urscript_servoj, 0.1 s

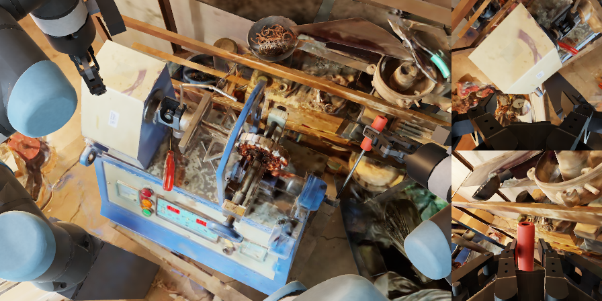R joints -213 -92 138 -135 -34 -52, 482 -213 182, 44 71 -56, 48 -71 -52, 28. L joints -204 -116 116 -89 -89 17, 328 317 305, -2 3 -100, -65 -76 -1, 85. Camera 79 -69 971, 30 14 -94, 41 -91 -1
servoj([-3.7106, -1.6056, 2.4064, -2.3526, -0.5888, -0.9115]) # right
rq_move(171) # right
servoj([-3.5539, -2.0232, 2.0320, -1.5452, -1.5534, 0.2928]) # left
rq_move(0) # left

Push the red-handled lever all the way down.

servoj([-3.7059, -1.5554, 2.4248, -2.4522, -0.5680, -0.8352]) # right
rq_move(170) # right
